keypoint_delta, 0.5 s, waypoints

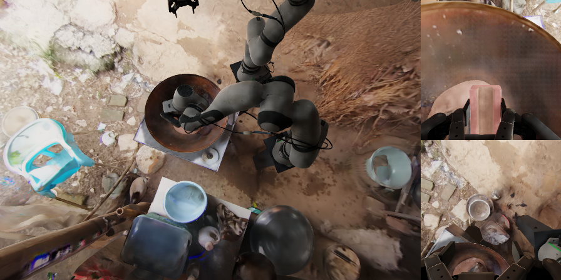R -133 911 860, 0 100 0, 97 0 26, 89. L -212 1192 373, -28 95 -10, -82 -19 53, 47. Camera 1413, 0 98 20, 100 0 0

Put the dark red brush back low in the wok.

R500500500500500500500500500 L480539519525503475459490518
